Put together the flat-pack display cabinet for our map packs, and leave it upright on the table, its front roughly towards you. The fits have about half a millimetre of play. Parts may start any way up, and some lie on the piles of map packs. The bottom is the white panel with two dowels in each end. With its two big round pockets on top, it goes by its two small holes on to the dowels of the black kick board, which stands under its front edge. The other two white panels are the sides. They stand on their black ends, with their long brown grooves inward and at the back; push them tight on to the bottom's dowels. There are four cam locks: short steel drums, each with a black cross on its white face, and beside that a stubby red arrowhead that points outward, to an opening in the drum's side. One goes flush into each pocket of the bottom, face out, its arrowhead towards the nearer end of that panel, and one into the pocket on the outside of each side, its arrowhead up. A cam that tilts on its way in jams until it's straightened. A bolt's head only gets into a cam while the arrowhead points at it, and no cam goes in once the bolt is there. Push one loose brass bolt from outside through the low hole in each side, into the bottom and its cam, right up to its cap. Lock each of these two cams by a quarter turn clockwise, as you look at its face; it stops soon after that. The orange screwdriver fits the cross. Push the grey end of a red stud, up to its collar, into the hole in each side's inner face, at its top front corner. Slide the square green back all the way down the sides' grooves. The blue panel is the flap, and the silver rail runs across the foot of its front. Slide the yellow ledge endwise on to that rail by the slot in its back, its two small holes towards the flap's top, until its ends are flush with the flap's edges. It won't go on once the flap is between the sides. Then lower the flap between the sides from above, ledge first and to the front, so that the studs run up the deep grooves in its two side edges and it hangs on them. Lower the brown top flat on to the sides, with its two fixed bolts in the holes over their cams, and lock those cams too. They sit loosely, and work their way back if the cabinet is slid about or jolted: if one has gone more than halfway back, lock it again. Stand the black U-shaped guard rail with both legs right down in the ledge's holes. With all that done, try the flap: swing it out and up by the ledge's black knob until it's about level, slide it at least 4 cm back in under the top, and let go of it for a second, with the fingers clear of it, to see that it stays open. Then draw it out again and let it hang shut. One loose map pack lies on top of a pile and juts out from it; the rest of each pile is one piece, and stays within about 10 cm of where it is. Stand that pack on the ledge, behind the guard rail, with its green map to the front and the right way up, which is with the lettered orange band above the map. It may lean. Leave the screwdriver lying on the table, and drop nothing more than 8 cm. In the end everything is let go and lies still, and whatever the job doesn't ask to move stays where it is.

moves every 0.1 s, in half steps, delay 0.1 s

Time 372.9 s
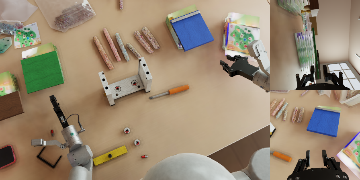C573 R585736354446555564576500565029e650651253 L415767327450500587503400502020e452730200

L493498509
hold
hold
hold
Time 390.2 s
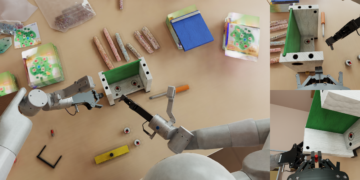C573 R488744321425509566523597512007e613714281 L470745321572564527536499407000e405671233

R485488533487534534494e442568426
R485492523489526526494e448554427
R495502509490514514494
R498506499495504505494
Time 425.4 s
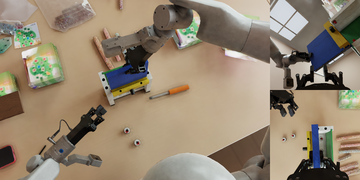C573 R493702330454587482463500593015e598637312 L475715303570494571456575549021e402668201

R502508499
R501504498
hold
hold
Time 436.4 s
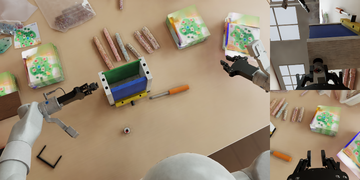C573 R585736353447555564576499565023e651656250 L463745331589501545499600499023e417694243

L498498501
hold
L498496501
L498496501
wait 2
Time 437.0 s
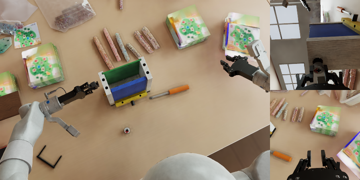C573 R585736353447555564576499565023e651656250 L463745332589501546500600499023e417695243

hold
R473504493497496495516
R446508485494490490516
R405510476492482485510
R383512472491480481500
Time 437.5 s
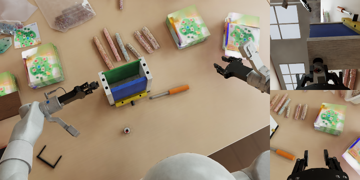C573 R579738351448561560574498567037e650657254 L463745332589500546500600499023e417695243

R368510467490476483500
R366510467490474483500
R371514462490474483500
R373514456490476483500
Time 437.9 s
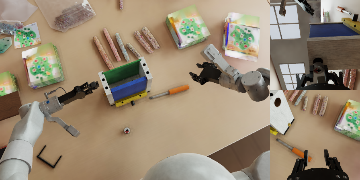C573 R555742344450573546562494578038e647661270 L463745332589500546500600499023e417695243

R381518448491476481500
R384520441491474481500
R395528429490474483500e431556585
R401530425490474483500e423566576
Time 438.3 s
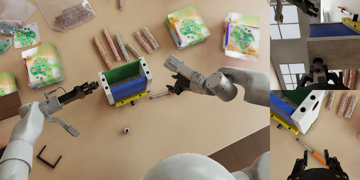C573 R533747334455583533548491587038e635667290 L463745332589500546500600499023e417695243

R410548405484478481500
R411544403486476482500
R413540403488476482500
R415542404489476480500
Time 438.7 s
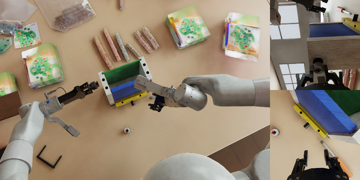C573 R515755316464591519533494594038e617679304 L463745332589500546500600499023e417695243

R413542403489474480500
R412540405488474482500
R428532422492480485500
R446526439495486488500e399488520
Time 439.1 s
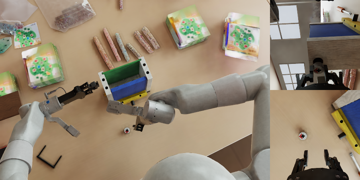C573 R500764298476597506517498598038e593686313 L463745332589500546500600499023e417695243

R471514469497492495500e444480514
R488498499
R498498506
hold
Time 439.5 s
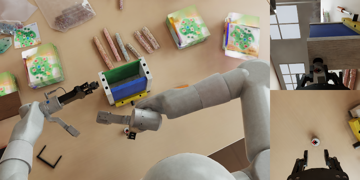C573 R495767292479598503513500599038e582685315 L463745332589500546500600499023e417695243

hold
R495516503
R493536502
R493548496
R493552496499498498500e475502499
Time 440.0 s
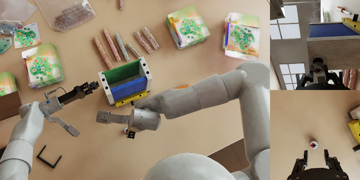C573 R494771293479598504513499599038e581687314 L463745332589500546500600499023e417695243

R493546496e472494503
R491534504
R493518502500500500462
R499506498498500499462
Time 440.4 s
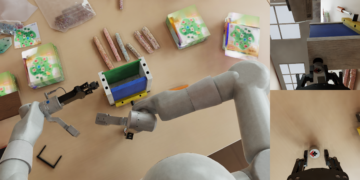C573 R492780293480598504512499599032e577687314 L463745332589500546500600499023e417695243

R499500498499500502475
R499500498499500502478
R501502498500500500477
R501500498500500500477
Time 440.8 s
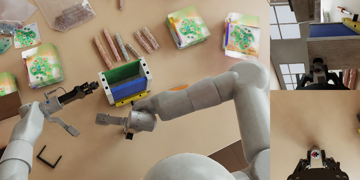C573 R492780293479598503512499599024e577688314 L463745332589500546500600499023e417695243

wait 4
R500484500
R500466500
R498442514499504502490
R501428527499508504490e519450516
R504430559494522513490e550450514
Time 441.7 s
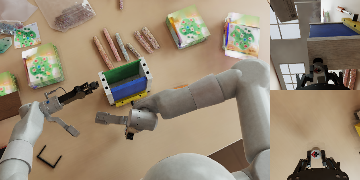C573 R493772292479598501514502599024e580684315 L463745332589500546500600499023e417695243

R508436585488536520490
R514434577474542520490
R513428558464540523490
R533440553462540525490
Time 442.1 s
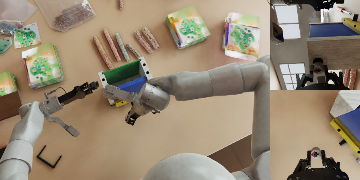C573 R494759304466594492536520591024e594677315 L463745332589500546500600499023e417695243

R557454549460538524490
R583472544458536526490
R600480544459536528490
R607488555460538526490
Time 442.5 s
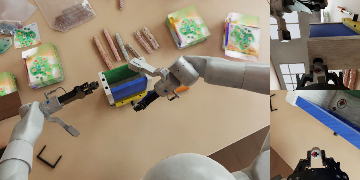C573 R505749311444579476548555569024e615676307 L463745332589500546500600499023e417695243

R605490564461536529490
R580488586464534534490
R559488601468534535490
R525490613472532540490
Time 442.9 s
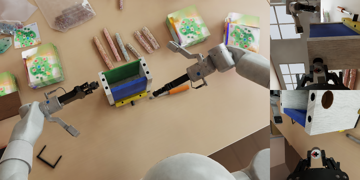C573 R522744326421555473544582537024e628676297 L463745332589500546500600499023e417695243

R499496614474528543490
R477504597473522546490
R465508582472518548490e404588531
R466516547475510539490e412578519
